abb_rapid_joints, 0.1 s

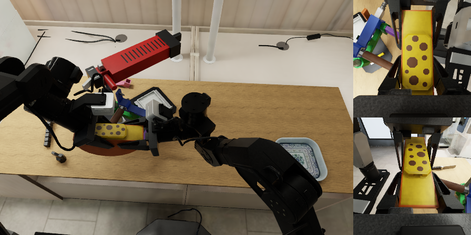R joints 42 137 -77 -55 58 -1, 297 144 262, -17 98 -4, 98 17 -4, 46. L joints -11 111 -92 63 -35 64, 292 175 263, 4 -54 -84, -98 -17 7, 46. Camera 40 -6 774, 53 4 -85, 7 -100 0
T_ROB_R: MoveAbsJ [42.4,137.3,-76.6,-54.6,58.1,-0.8], vmax, fine, tool0;
T_ROB_R: g_MoveTo 46.4;
T_ROB_L: MoveAbsJ [-11.5,111.4,-91.7,63.2,-34.6,64.1], vmax, fine, tool0;
T_ROB_L: g_MoveTo 46.1;

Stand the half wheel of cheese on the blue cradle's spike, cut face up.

T_ROB_R: g_MoveTo 35.9;
T_ROB_L: g_MoveTo 37.4;
